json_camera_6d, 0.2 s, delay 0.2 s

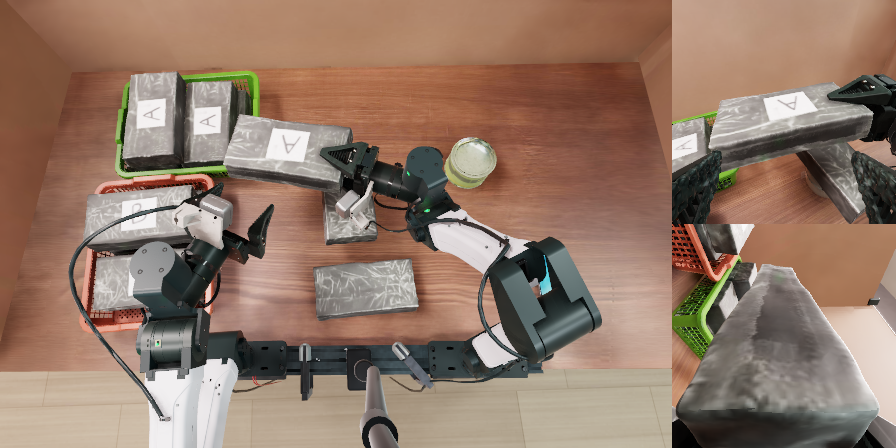R -15 -117 736, -94 -31 15, -4 -33 -94, 48. L -153 -38 649, 42 -80 44, 91 39 -15, 88. Camera 913, -2 -31 -95
{"right": {"position": [-0.015, -0.117, 0.736], "rotation": [-0.345, 0.892, -0.292, -0.041, -0.326, -0.945], "gripper": 0.048}, "left": {"position": [-0.153, -0.038, 0.649], "rotation": [0.050, -0.458, -0.887, 0.906, 0.394, -0.153], "gripper": 0.088}}

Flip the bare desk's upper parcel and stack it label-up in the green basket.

{"right": {"position": [-0.014, -0.129, 0.734], "rotation": [-0.396, 0.875, -0.278, -0.027, -0.314, -0.949], "gripper": 0.005}, "left": {"position": [-0.153, -0.038, 0.649], "rotation": [0.049, -0.459, -0.887, 0.907, 0.392, -0.153], "gripper": 0.088}}
